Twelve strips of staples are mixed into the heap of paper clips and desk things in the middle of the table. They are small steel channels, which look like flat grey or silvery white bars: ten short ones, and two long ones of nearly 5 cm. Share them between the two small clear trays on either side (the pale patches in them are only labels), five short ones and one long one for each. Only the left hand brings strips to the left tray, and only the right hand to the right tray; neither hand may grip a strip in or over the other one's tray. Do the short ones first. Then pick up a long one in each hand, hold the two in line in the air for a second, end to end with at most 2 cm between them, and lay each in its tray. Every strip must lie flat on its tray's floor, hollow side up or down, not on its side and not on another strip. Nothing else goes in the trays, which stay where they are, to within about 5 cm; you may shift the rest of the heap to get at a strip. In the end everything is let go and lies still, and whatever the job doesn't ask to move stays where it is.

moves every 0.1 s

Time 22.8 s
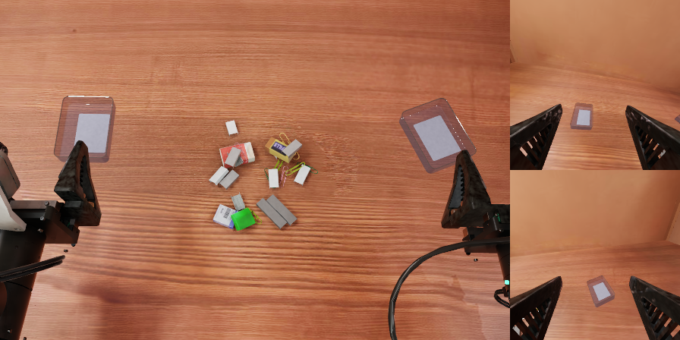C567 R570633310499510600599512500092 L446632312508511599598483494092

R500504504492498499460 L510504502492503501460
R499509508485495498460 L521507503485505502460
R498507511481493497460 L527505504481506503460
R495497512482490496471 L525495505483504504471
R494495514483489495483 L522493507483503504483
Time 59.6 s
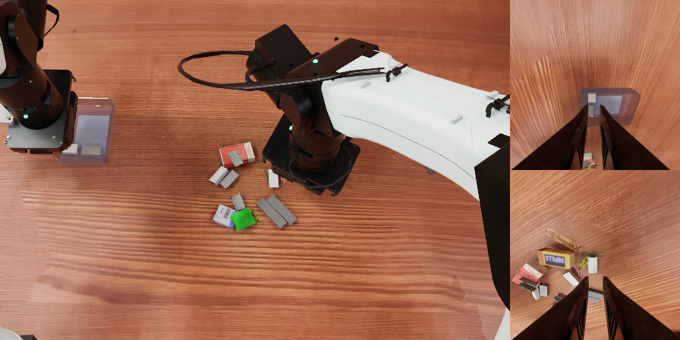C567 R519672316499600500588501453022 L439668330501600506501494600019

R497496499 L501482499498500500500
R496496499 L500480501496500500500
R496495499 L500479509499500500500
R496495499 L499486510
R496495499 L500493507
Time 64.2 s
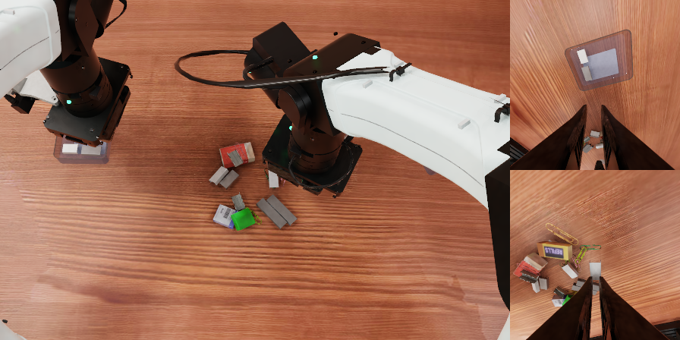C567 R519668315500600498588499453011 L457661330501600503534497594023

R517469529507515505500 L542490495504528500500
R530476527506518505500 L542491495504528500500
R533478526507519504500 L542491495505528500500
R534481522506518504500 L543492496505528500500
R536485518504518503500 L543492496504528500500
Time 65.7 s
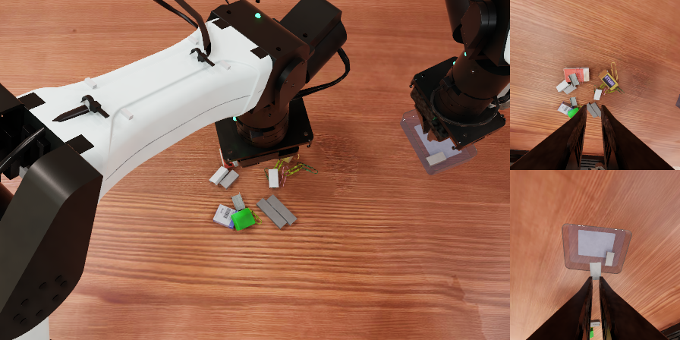C567 R562664329499600502545503411011 L507660321506600506598493520023

R518498515504511501500 L515513493498516502500
R517502514503510500500 L514516491498515502500
R513501512502509500500 L511512494499512501500
R508502509502506500500 L507510495499508500500
R505502509502505500500 L504510497499505500500
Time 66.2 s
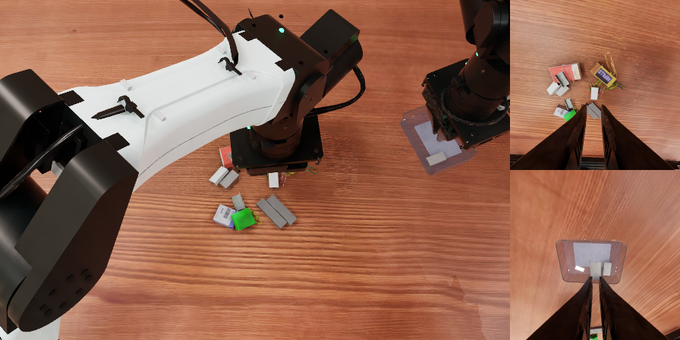C567 R566666330499600501539502408011 L510664319503600503600497509023

R504503508502504500500 L503512496499504500500
R504505505501504500500 L502513495499504500500
R504505504501504500500 L500514493498503501500
R504506502501504500500 L498516491497503502500
R504507501500504500500 L497517490497503502500
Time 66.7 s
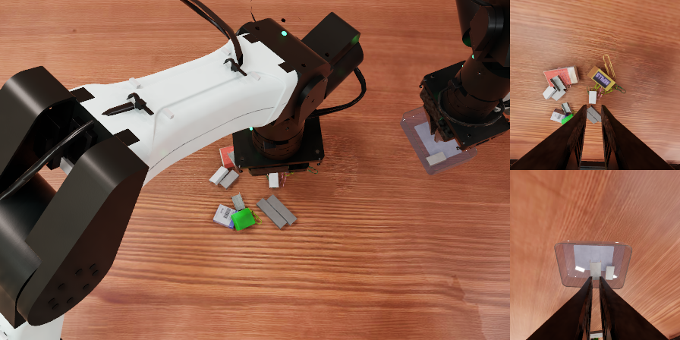C567 R566669331499600501539502408011 L510666320503600503600496508023

R504505501500504500500 L498515490497503501500
R504502502501504500500 L498511491497503501500
R504500503501504500500 L499510491498503501500
R504500503501503500500 L499509492498503501500
R504499504502503500500 L499509492498503501500
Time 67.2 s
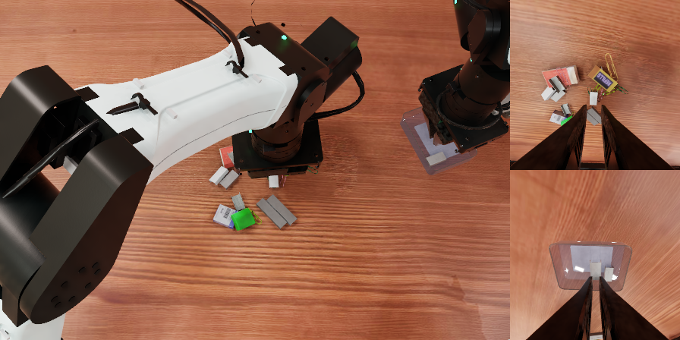C567 R566670330499600500539501408011 L510667319503600503600497508023

R504499503502504500500 L499509492498503501500
R504499503501503500500 L499507493498503501500
R503499501 L500504495
R501499501 L500502498
hold
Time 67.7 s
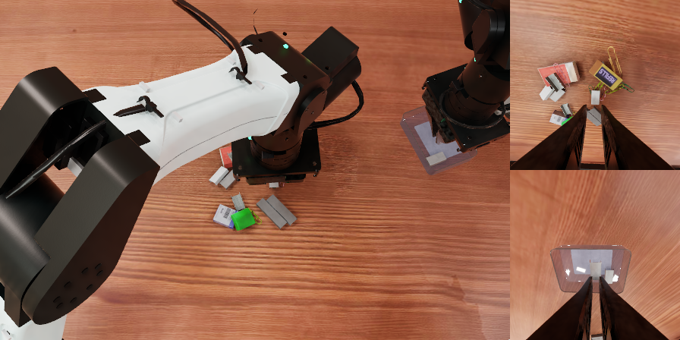C567 R567670331499600501536502407011 L510669318502600502600498505023

hold
hold
L502507500
L502515501499501500500
L501516500
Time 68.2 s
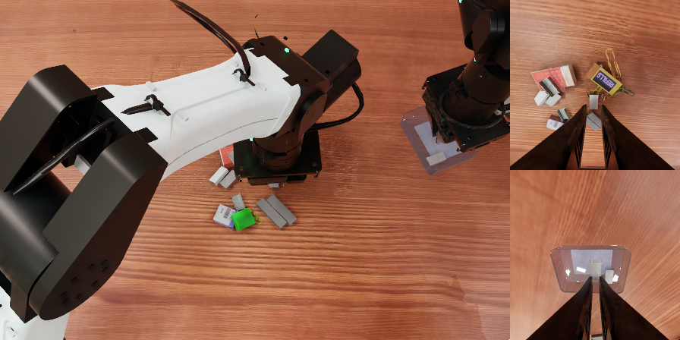C567 R567670331499600501536502407011 L510672318502600502600498505023

L499513498498501501500
R501506502 L500506499
R501512502499501500500
R501516501
R501517498496501499500
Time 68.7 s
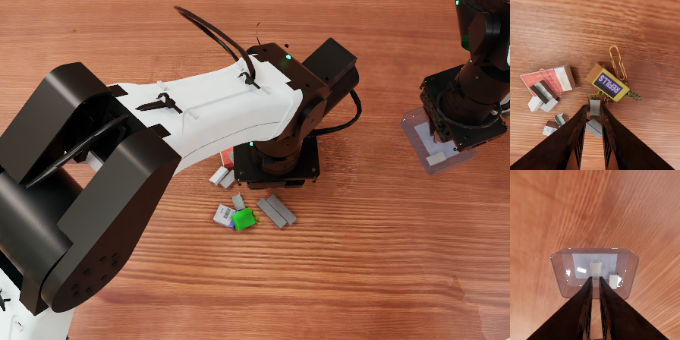C567 R567672332499600501536502407011 L510675318501600501600499504023

R501512497497501500500
R501508497
R501505499
R501504498
R501504498
R501504498
R500504498
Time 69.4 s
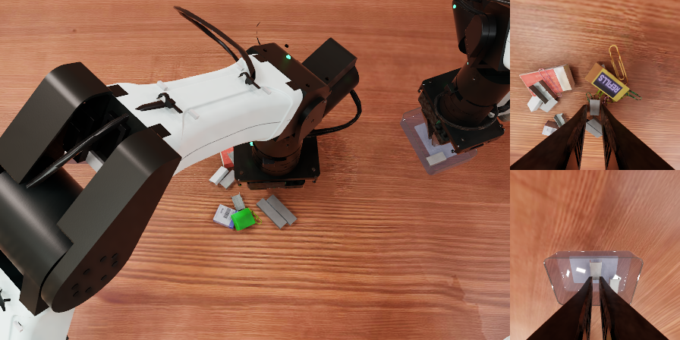C567 R567674332499600500535501406011 L510675318501600500600499504023

R500504498
R500503498499500500508 L500499500500500500485
R500502498499500500508 L500499501500500500485
R500501499500500500505 L500499501500500500493
hold
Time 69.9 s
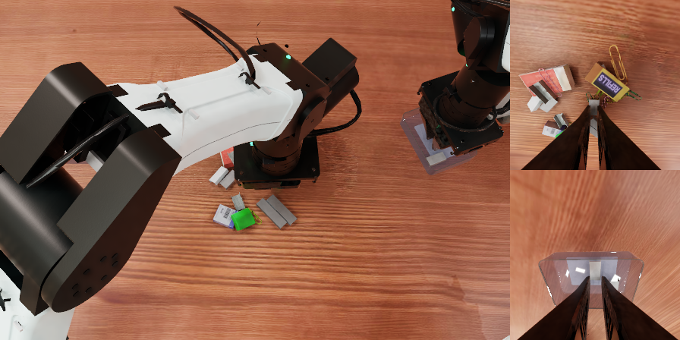C567 R567675331499600499535500406018 L510675318501600500600499504012

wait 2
R500491501502500500500 L501492501501500499504
R500483502504500500500 L501484502502500498500
R500475502506500500500 L502475502504500497500
R500468503508500500500 L503466503505500495500
R500468502508500500500 L504457509506496495500
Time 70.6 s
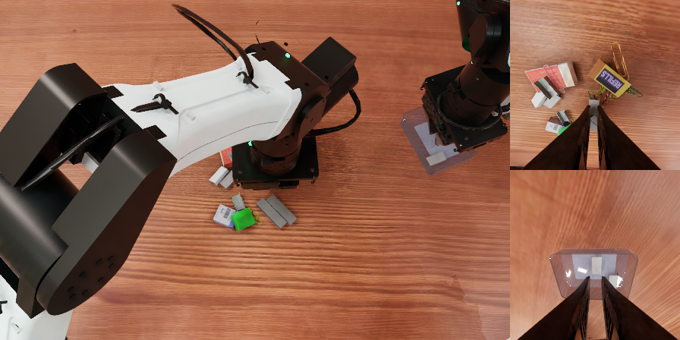C567 R567672332499600502535503406018 L509674317500600500600500504012

R500472501506500500500 L506451515505492495500
R491473502502493499500 L496458520506484494500
R481469506501486499500 L484467520506478494500
R469470509504479499506 L469475517504473495500
R459475507506473499506 L462480513503472497500
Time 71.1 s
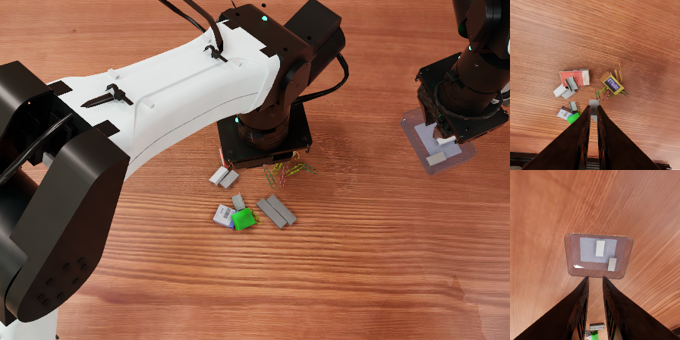C567 R561664331499600502545502411022 L505664322504600502598496522012

R456483497505471499500 L461484510502471497500
R457483495505471499500 L462486510502471497500
R457483493505471500500 L462487511502471497500
R457484491505471500500 L463487512503472497500
R457485490505471500500 L464487511504472497500
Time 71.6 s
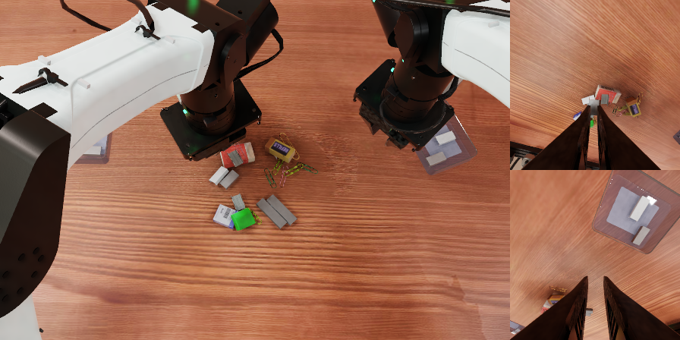C567 R544664328498600502573502432023 L490663326503600502585497552012

R457485489505470500500 L464487511504472497500
R457486488505470500500 L463487511504471497500
R457486489505470500500 L462487511504471497500
R457486489505471500500 L462488510503471497500
R456486491505471501500 L462488510504472498500
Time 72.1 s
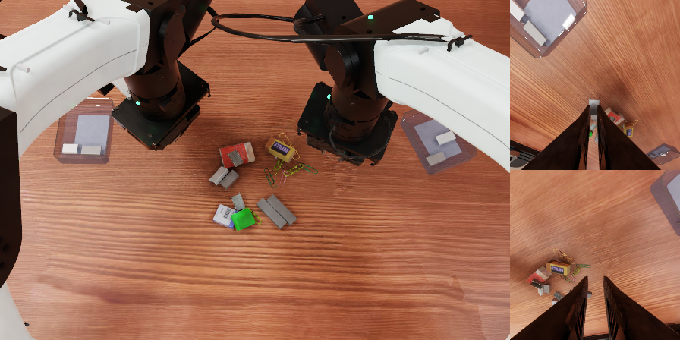C567 R527663322498600502593502462023 L475663330503600503563496578012

R455486493505471501500 L462489510504472498500
R455487494504470501500 L462489509504472498500
R454491492503470500500 L462489509504472498500
R454493490503470500500 L462489509504472498500
R454494490503470501500 L462489509504472498500
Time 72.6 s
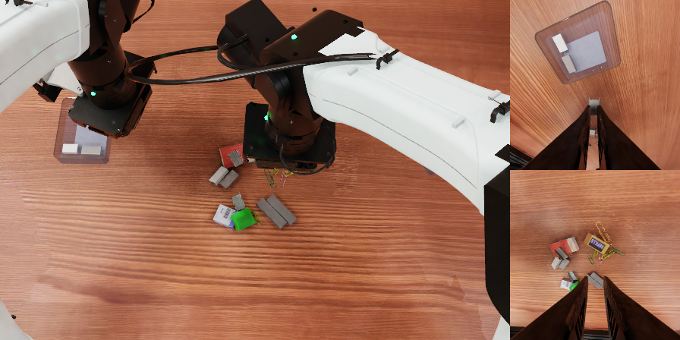C567 R510662318497600504600503497023 L460663334503600504534496594012

R456493490503471501500 L464490509504473498500
R468493495503478501500 L474490507504479499500
R474499494502480500500 L480496504503482499500
R478504494501482500500 L483500502502484500500
R479507493500483499500 L483504500501485500500
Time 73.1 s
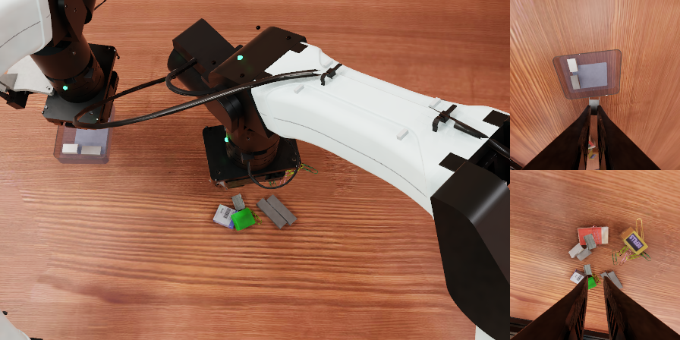C567 R501665314498600502598501521023 L452663337503600506513494599012

R481505495500485500500 L485506497499487500500
R485502499501489501500 L489508495498490500500
R488501501502493502500 L492510495498493500500
R490501501502494502500 L493511494498495500500
R492503499501495501500 L494511494498495501500
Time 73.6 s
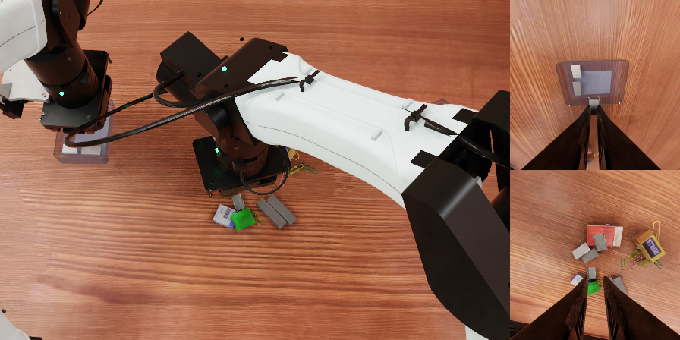C567 R499668314498600502596501528023 L450666336502600505507495600012

R495506496500495500500 L494510494498495501500
R496508495499496499500 L494510494498496501500
R497508494499496499500 L494509495498496501500
R497506494499496499500 L494507496498496501500
R497503495499496499500 L494504497499496501500
